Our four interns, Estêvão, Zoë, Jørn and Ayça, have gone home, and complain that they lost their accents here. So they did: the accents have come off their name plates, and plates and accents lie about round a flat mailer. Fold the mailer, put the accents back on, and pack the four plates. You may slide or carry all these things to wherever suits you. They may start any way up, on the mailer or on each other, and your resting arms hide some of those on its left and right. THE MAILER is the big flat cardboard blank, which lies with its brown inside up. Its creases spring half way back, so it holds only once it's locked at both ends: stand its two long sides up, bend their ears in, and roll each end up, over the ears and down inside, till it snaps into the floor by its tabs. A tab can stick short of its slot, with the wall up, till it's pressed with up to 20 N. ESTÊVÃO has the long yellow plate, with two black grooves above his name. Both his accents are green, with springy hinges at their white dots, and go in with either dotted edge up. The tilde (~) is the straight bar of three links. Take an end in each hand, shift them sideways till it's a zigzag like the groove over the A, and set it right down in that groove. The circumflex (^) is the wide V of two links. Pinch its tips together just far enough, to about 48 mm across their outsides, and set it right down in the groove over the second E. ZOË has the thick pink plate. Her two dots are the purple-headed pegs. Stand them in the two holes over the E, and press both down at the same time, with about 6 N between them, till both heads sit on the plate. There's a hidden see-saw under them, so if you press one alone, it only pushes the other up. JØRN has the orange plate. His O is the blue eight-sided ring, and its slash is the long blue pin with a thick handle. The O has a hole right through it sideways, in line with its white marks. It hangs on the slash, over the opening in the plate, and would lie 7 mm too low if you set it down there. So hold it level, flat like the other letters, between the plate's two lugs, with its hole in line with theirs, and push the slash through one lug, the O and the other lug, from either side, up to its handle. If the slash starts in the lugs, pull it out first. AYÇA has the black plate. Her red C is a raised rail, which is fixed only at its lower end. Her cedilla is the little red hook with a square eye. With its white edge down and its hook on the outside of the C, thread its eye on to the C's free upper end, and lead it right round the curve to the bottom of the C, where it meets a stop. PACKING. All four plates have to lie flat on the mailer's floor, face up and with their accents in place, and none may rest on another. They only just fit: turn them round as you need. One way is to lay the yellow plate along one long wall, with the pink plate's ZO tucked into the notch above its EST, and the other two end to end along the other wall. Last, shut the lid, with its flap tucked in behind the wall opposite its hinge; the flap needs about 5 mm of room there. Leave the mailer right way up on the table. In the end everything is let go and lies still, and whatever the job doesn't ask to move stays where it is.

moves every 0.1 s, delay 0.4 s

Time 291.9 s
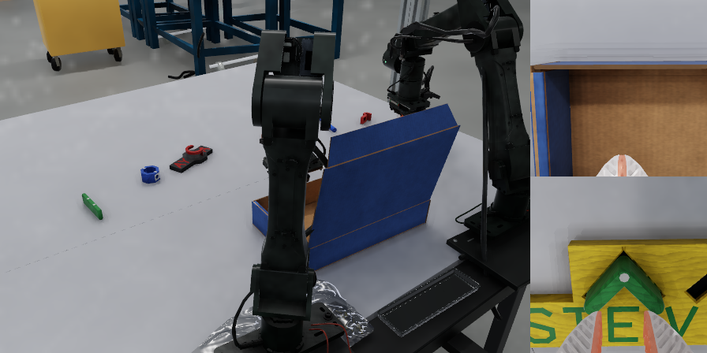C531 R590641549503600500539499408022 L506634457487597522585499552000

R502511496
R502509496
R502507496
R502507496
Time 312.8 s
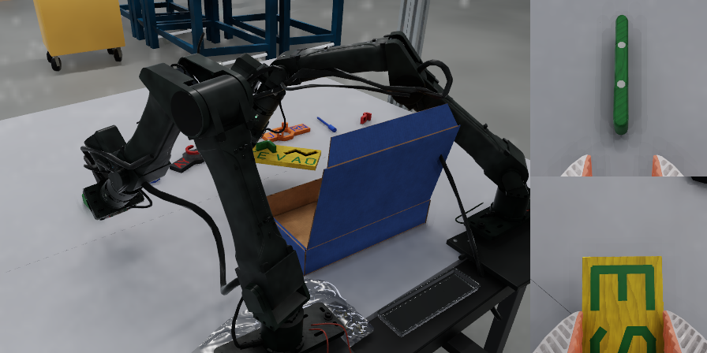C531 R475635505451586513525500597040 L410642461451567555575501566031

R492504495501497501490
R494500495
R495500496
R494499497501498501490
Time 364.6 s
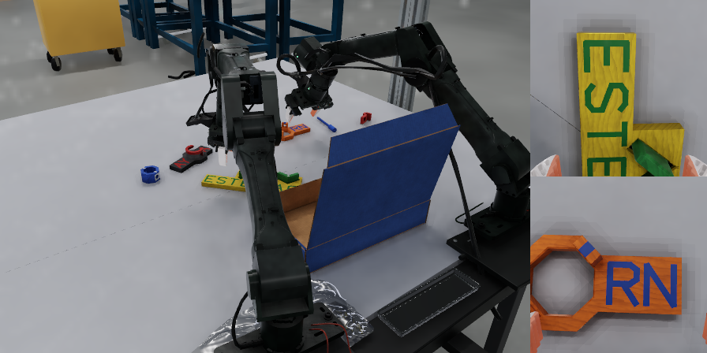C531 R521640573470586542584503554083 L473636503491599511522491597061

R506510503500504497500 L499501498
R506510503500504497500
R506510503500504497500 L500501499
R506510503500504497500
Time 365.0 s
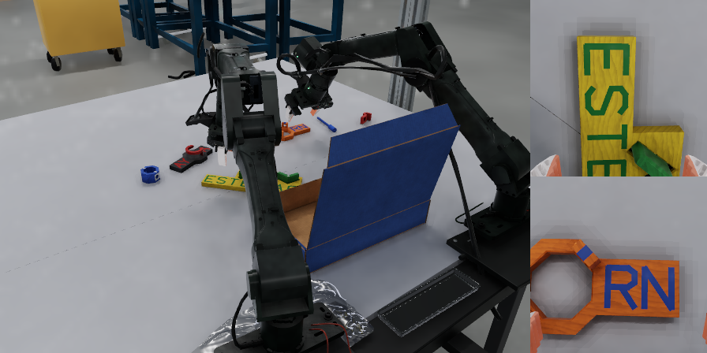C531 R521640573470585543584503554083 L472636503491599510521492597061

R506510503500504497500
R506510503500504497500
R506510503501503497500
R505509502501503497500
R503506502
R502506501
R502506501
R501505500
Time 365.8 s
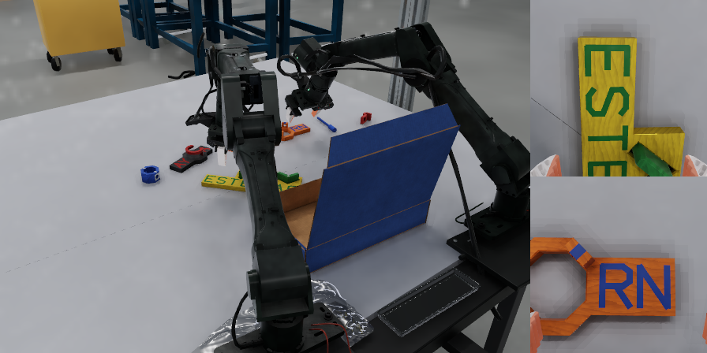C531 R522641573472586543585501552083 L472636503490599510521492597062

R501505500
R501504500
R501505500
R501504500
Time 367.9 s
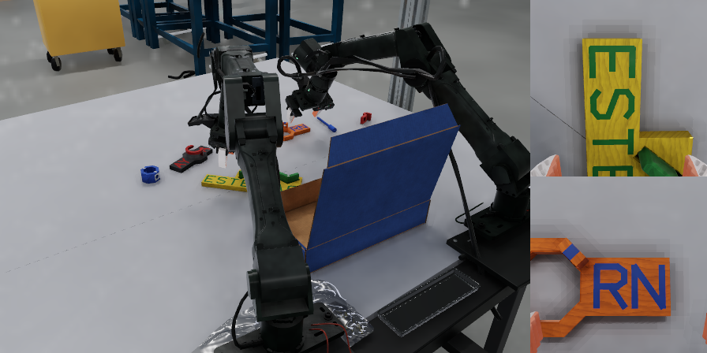C531 R522642574473586544586500552083 L472637503486599508523495597062

R500503499 L500518495496500499500
R500503499 L500518495496500499500
R500503499 L500518495495500499500
R500503499 L500516495496500499500
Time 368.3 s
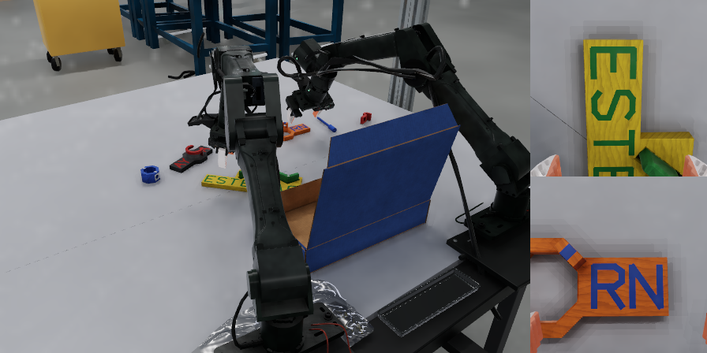C531 R522642574474586544586500551083 L472637503486599508523496597062

R500503499 L500515497497500499500
R500503499 L500516495496500499500
R500503499 L500516495496500499500
R500503499 L500516495496500499500
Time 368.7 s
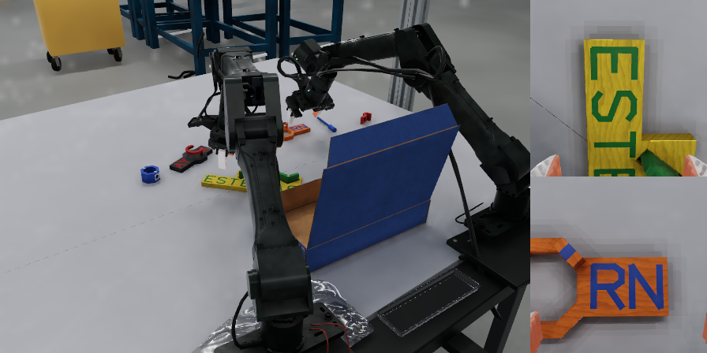C531 R522642574474586544586500551083 L472638503486599507523496597062

R500503499 L500516495496500499500
R500503499 L500516495496500499500
R500503499 L500514496496500499500
R500503499 L500511497
R500503499 L500509498
R500502499 L500504500
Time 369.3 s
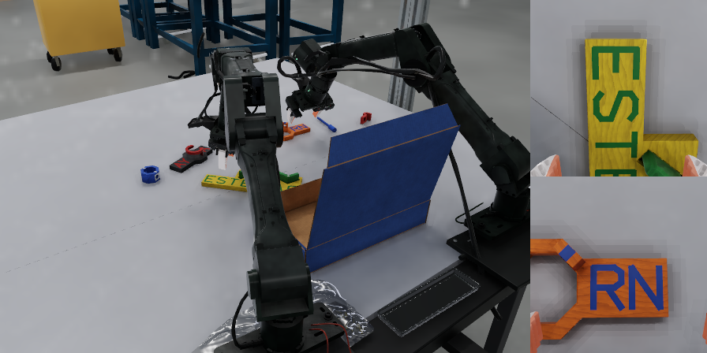C531 R522642574474586544586500551083 L472639502486599506523497597062

R500502499 L500502500
hold
L500502500
L500502500
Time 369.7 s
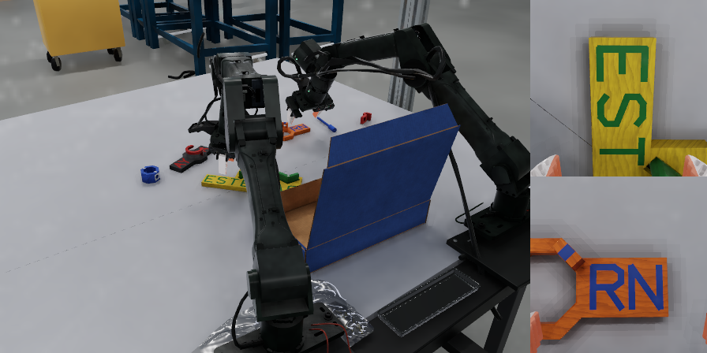C531 R522642574474586544586500551083 L472641502487599504523499597062

L500502500
R500501499 L500502500
R500502498 L499502500
L500502501
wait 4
R499498500
R499498500 L499501501
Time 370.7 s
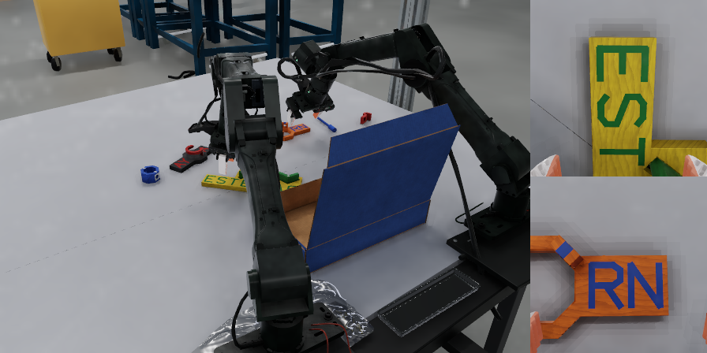C531 R523643574474586544586500551083 L472641502487599504523499597062

R499498500 L499502501
R499498500 L498505501
R499498500 L498509499
R499498500 L498513499
R499498500 L498516496
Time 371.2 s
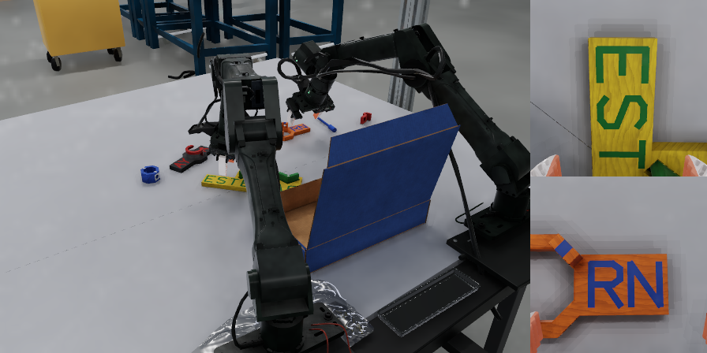C531 R523643574474586544586500551083 L472642502487599504523499597062

R499498500 L498514497
R499498500 L498513496
R499498500 L497511497
R499498500 L497510496
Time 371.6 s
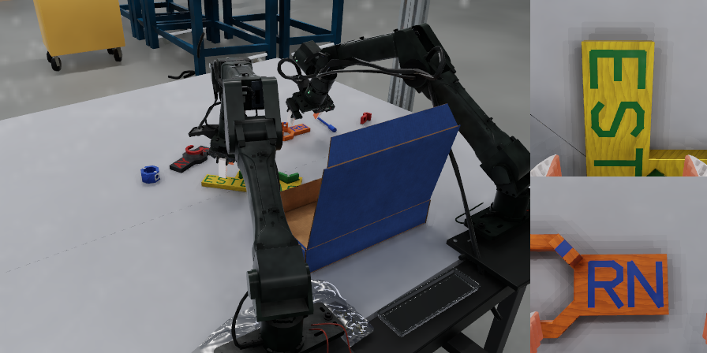C531 R523643574474586544586500551083 L472645503487599504523499597062

R499498500 L497508497
R499498501 L497508496
R500498501 L496508497
R500498501 L496508497
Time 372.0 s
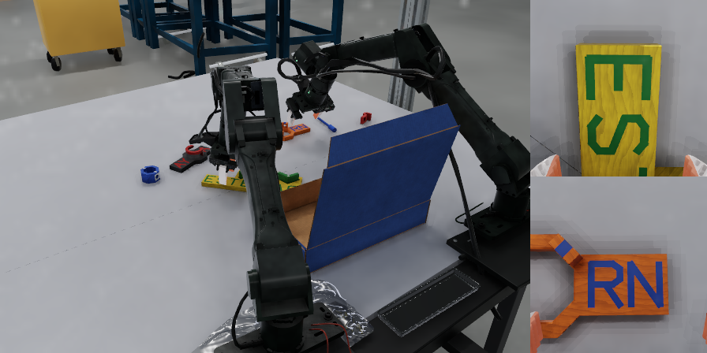C531 R523643574474586544586500551083 L472649503487599504523499597062

R499498501 L496506496
R499498500 L496505496
R499498500 L497504495
L496504496
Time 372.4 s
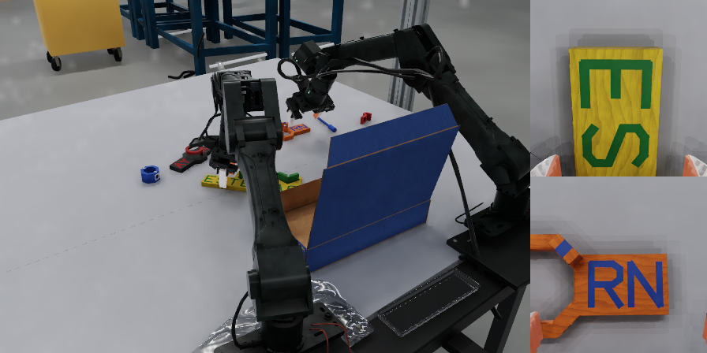C531 R523643574474586544586500551083 L472651503487599504523499597062

R500498501 L496504496
R500498501 L496503496
L496503496
L496503496
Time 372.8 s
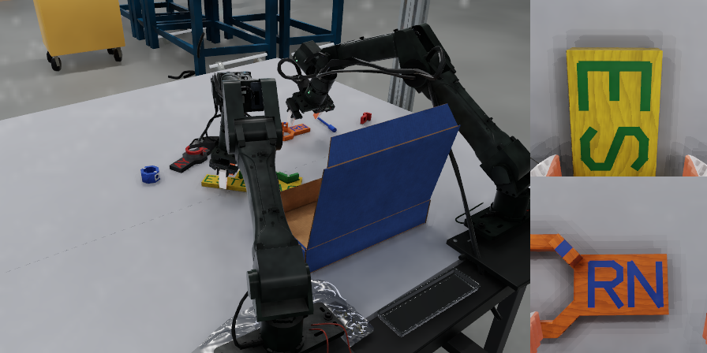C531 R523643574474586544586500551083 L472652503487599504523499597062

R499498500 L497503496
R499498501 L496503496
R499498501 L496502497
R499498501 L496501497
R499498501 L497501497
R499498501 L497501497
L497501498
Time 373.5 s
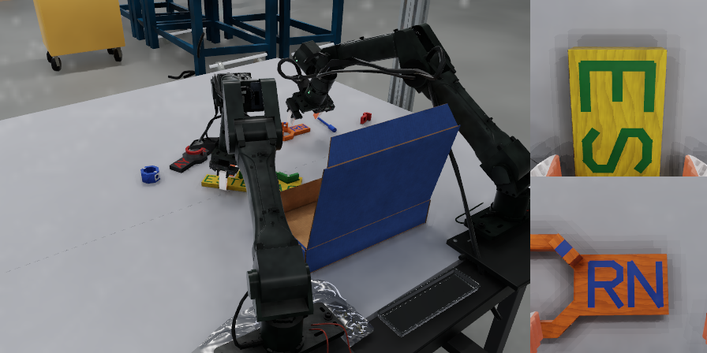C531 R523643574474586544586500551083 L472652502487599504523499597062

L497500498
L497500498
L497500498
L497500498
L497500498
L497500498
L495500497
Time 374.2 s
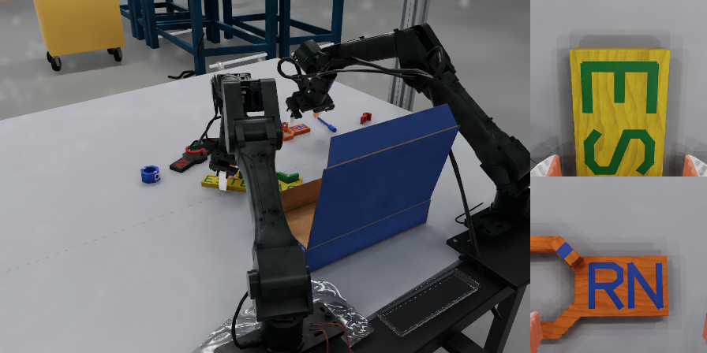C531 R522643574474586544586500551083 L472653502487599504523500597062

L494500496501501500500
L495499497
L496498496
L498498497
L501498499
L500498499
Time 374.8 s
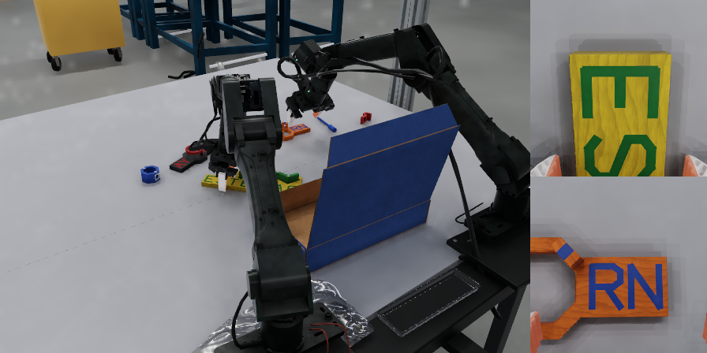C531 R522643574474586544586500551083 L471653502487599505524499597062

L500498499
L500498499
L500498499
L500498499
L500498499
L500498499
L500498499
L500498499
L500498499
L500498499
L500498499
L500498499
L499498499499500500492
L498498498499499500492
L497498501501500500484
L497498503502500500484
L497498501501500500484
L498498501500499500489
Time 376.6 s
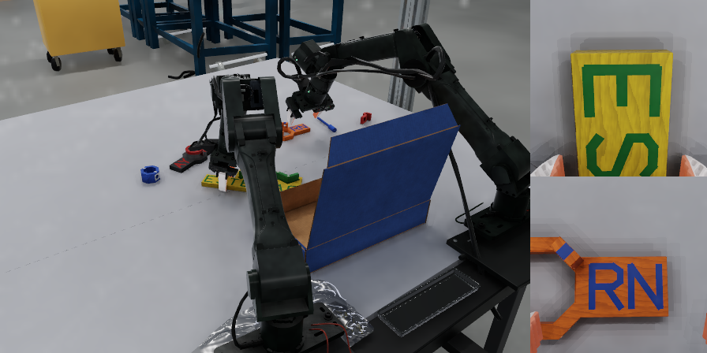C531 R522643574474586544586500551083 L472653502487599504524499597056

L497488503502499501491
L497477506505500501492
L496469507506500501492
L497460506506500501490
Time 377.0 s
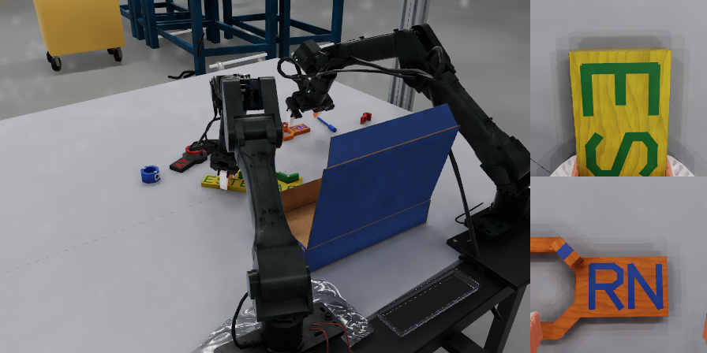C531 R522643574474586544586500551083 L472653502487599504524500597040

L496451507508499502490
L496445511510500502490
L498439510510502502490
L501435511512505503490
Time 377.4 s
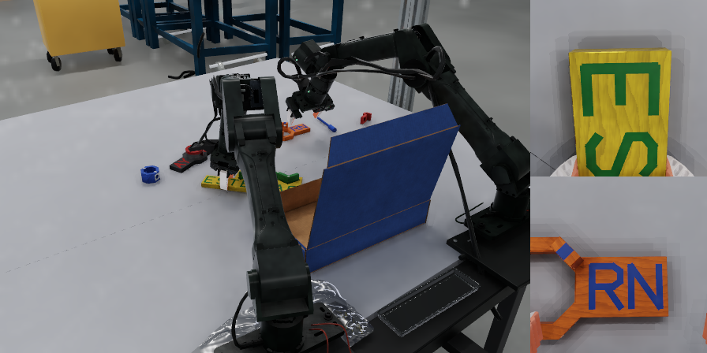C531 R522643574474586544586500551083 L472652500488599501524502597040

L505436508511513503490
L509438504509519502490
L513449500507524502490
L516461499506527501490
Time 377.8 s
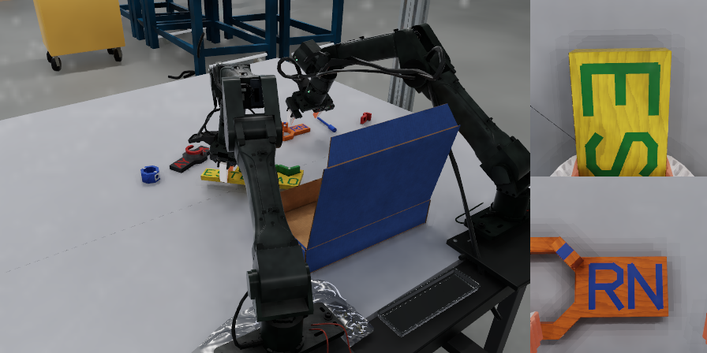C531 R522643574474586544586500551083 L472646500488599501524502597040

L520472496504529501490
L523478496504530501490
L525481496503531500490
L524480495503531499490
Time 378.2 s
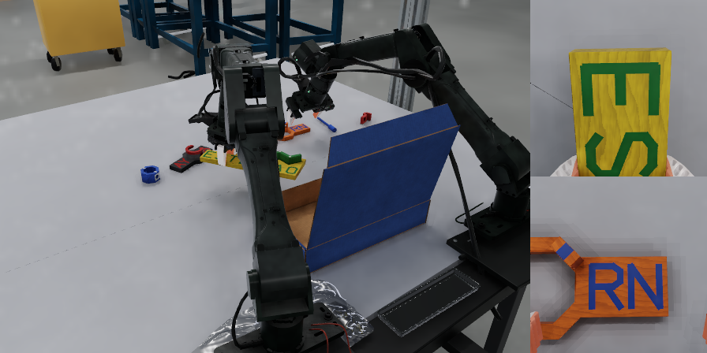C531 R522643574474586544586500551083 L473634498487599507542499591040

L523479496504531499490
L523479496505531499490
L524477496505531499490
L525477496505531499490
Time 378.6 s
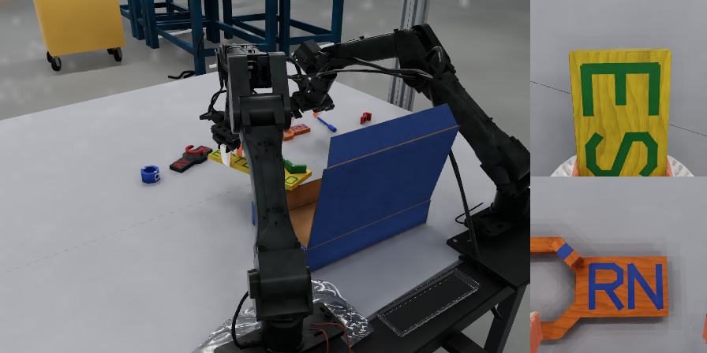C531 R522643574474586544586500551083 L478635496489599508566502575040

L525477496505531499490
L526477496505531499490
L527478495506531499490
L529478494506531499490
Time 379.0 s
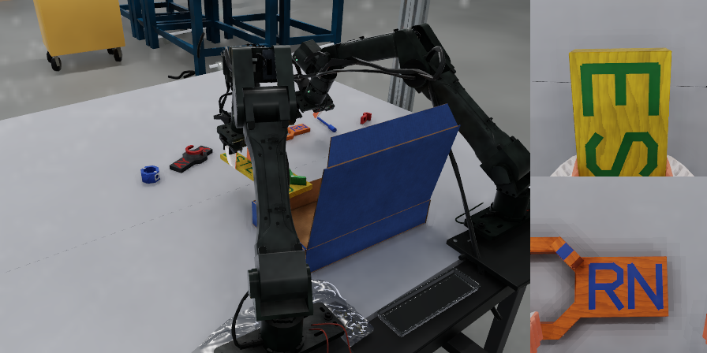C531 R522643574474586544586500551083 L482635493492599509582501557040

L530478492505530499490
L531479492505530499490
L531480492506530499490
L531481490506530499490
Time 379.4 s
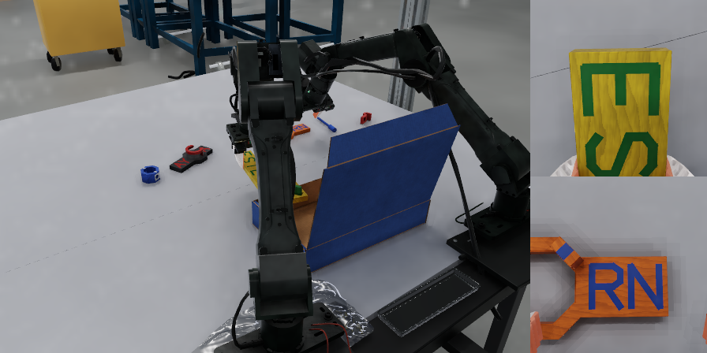C531 R522643574474586544586500551083 L489634489496599510596501528040

L531480490505530498490
L532480490505530498490
L532481490505530498490
L532483489505531498490
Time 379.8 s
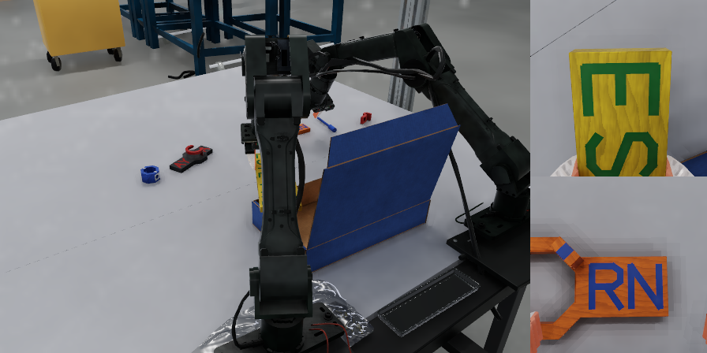C531 R522643574474586544586500551083 L496633486499599511600501503040

L532483490505530498490
L532483489505530498490
L538483486505530498490
L542483483505529498490
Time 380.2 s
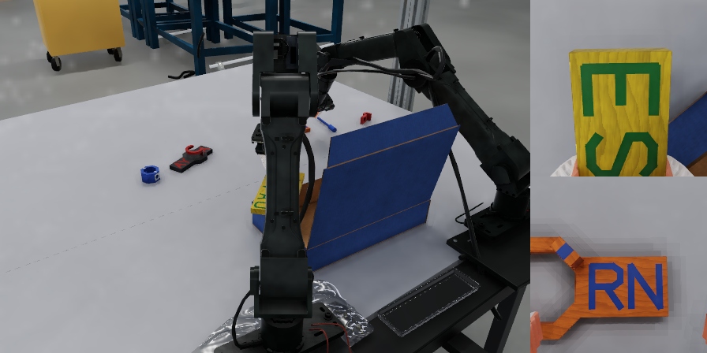C531 R522643574474586544586500551083 L505632481503600509596500471040

L533483488506521497490
L533484488506517497490
L536485485505516497490
L538486482504516497490
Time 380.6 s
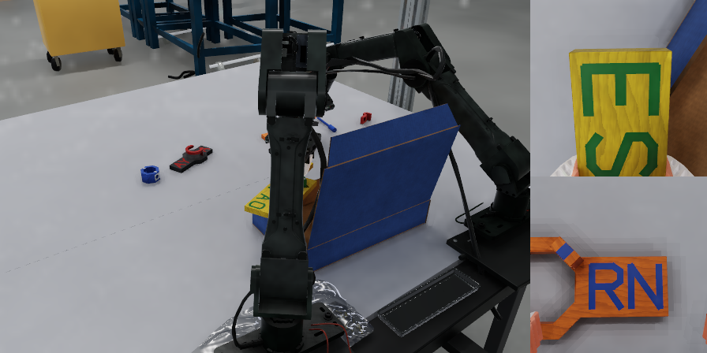C531 R522643574474586544586500551083 L513632476506600507585499448040

L543486481504517497490
L540486482505515497490
L537487484505513497490
L529486487504510497490
